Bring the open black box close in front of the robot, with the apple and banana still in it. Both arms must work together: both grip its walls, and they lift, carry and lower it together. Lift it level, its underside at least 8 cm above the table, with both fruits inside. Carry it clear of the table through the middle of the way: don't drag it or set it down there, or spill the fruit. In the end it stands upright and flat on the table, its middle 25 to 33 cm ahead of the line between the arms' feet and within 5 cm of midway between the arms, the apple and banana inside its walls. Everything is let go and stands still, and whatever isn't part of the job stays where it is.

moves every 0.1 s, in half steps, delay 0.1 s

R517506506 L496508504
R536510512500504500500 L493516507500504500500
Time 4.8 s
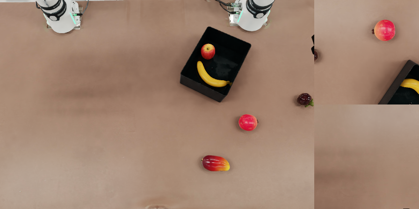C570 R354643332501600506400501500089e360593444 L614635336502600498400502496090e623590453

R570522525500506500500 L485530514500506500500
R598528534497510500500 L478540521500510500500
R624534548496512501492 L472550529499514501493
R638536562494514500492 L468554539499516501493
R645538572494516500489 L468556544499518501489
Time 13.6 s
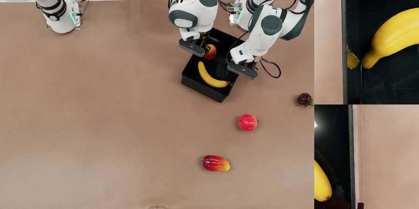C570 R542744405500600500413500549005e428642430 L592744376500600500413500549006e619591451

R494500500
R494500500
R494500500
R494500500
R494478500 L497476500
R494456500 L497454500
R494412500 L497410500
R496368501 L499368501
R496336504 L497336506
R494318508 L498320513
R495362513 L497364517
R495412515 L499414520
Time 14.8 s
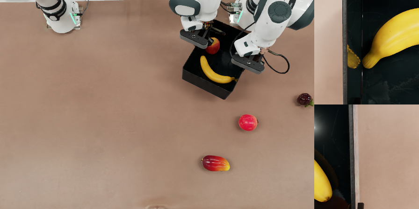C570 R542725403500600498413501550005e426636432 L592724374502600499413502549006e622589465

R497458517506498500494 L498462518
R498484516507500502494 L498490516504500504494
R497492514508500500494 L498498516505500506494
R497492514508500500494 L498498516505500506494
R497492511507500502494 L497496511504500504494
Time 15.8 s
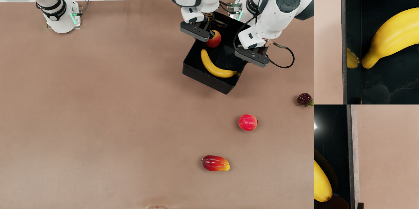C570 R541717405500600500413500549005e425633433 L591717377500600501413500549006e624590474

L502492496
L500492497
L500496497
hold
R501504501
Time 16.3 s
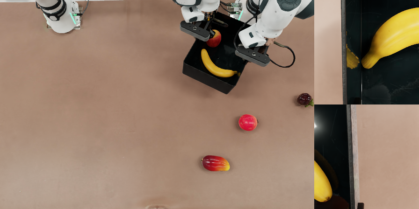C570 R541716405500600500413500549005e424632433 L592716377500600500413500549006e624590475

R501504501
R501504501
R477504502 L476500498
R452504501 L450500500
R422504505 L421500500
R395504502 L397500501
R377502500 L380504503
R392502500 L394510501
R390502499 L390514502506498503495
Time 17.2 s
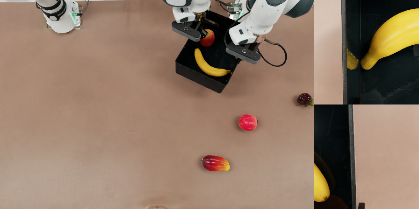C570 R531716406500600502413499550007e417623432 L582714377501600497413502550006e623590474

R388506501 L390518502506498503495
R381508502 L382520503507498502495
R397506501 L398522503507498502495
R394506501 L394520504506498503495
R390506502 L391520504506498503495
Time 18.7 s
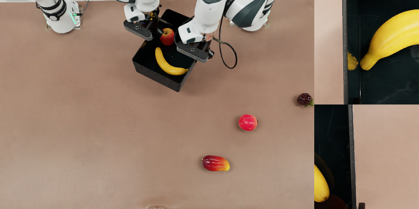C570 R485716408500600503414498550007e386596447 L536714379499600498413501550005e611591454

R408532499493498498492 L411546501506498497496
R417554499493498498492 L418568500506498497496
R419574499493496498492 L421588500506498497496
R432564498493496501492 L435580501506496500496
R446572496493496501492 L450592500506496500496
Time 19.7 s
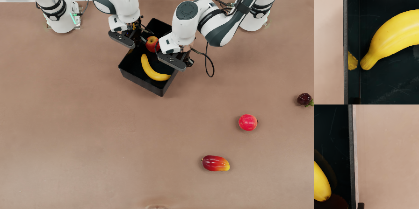C570 R469733409502600503414500551006e383595449 L519732380499600499414499551005e602598435

R486554494494496503494 L492564500
R485548495493496504494 L492558500
R485544495493496504494 L490554501
R484542498493496504494 L490550501
R484540498494496503494 L490550504
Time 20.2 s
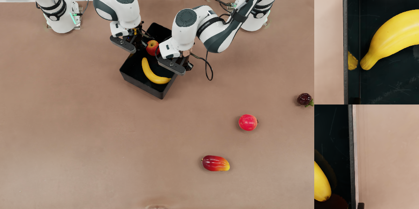C570 R469739408502600503414500551006e386597444 L519738379499600499414499551005e599601431

R486540500494496503494 L490550504
R486540500494496503494 L490550504
R486536500494496503494 L490544504
R484530501494496503494 L490538504
R484524501494496503494 L490534504
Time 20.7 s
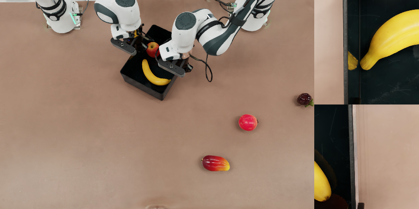C570 R469743408502600503414500551006e387598442 L519742379499600499414499550005e598602429

R484520501493496504494 L490530504
R486518500493496504494 L490528504
R487516501494496503494 L493524504
R490514501494496503494 L496520507
R494510503 L498516504
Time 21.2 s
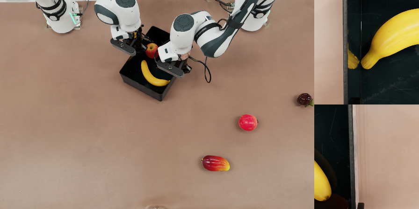C570 R468744408500600501414500550006e388599441 L518744379499600499413500550006e597603428

R494510503 L498516504
R494510503 L498516504
R494510503 L498516504
R494510503 L498516504
R494510503 L498516504
R494510503 L498516504
R494510503 L498516504
R494510503 L498516504
R494510503 L498516504
R494510503500498500538 L498516504503498497540
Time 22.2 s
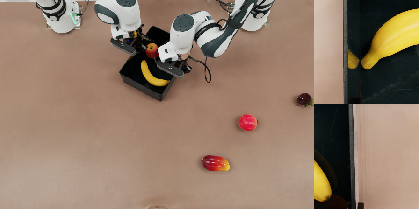C570 R468744408500600501414500550006e388599441 L518744379499600499413500550006e597603427

R494510503500498500539 L498516504503498497540
R494510503500498500539 L498516504501498499540
R500506500499496499527 L500512503503500500527
R507498499497496497514 L503506500501500499513
R509492497 L504498496
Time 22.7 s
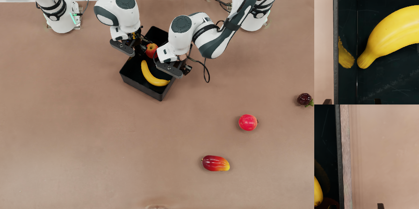C570 R466746408499600502414498551043e389599441 L517746380500600500413500549045e596605426

R507492499 L504494496
R504492499 L504492499
R501492499 L504492502
R499494499 L504494502
R499494499 L504494502
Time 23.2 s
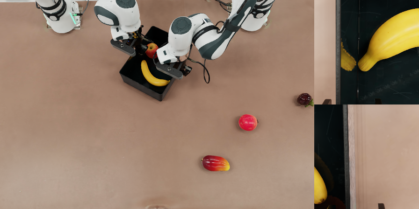C570 R468746408500600501413500550044e388599441 L518746379500600500413500548045e596605426

R499494499 L504494502
R499494499 L504494502
R499464499 L504464502
R499434499 L504434502
R497392500500500500522 L503392503500502500523
R496360504501500501522 L501360504500502503523
R494344505503500500540 L503344509504500504540
R493340507503500500530 L502340511504500504531
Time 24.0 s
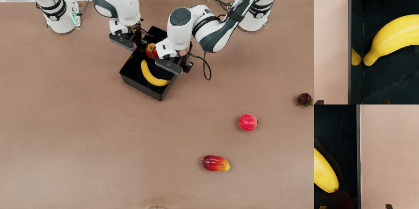C570 R468733407500600499413501550062e383595448 L518733378502600498413503549064e599601432

R491388508503500500522 L504390513504500504522
R493438510506500500514 L501440513504500504513
R497482511507500499500 L498484516507500504500
R500506511510500499500 L495510515508500506500
R501512510510500499500 L495516515511500506500
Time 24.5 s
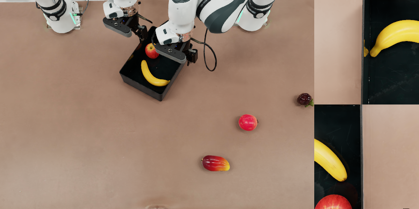C570 R467715407500600496413502550089e375591461 L519714378503600496413505549090e604595443

R501512510510500499500 L494514514510500507500
R501510507508498500500 L495512510508500506500
R503508506506498500500 L494510505504500504500
R504506504 L491506503
R507502502 L492504500
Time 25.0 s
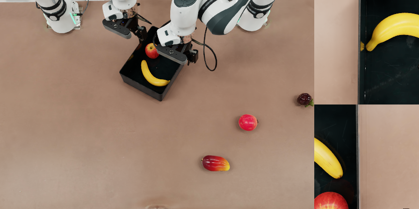C570 R467716408500600500413500549089e375591460 L519716379501600500413501549090e605595442

R506500500 L493502498
R506496497
R506496497
R506496497
R503498497
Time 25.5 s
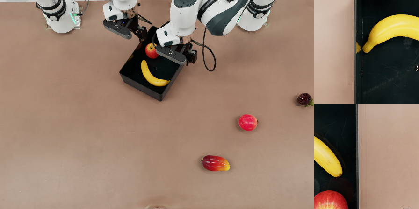C570 R467716408500600500413500549089e376591460 L518716379500600500413500549090e604595442

hold
hold
hold
hold
hold
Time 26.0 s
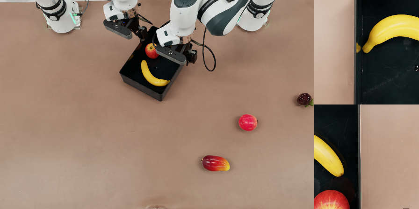C570 R468716408500600500413500549089e376592459 L518716379500600500413500549090e604595442

hold
hold
hold
hold
hold
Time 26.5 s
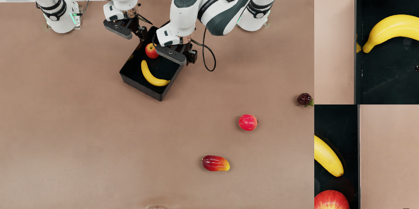C570 R468716408500600500413500549089e376592459 L518716379500600500413500549090e604595442

hold
hold
hold
hold
hold
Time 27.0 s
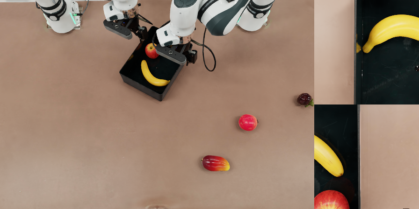C570 R468716408500600500413500549089e376592459 L518716379500600500413500549090e604595442

done
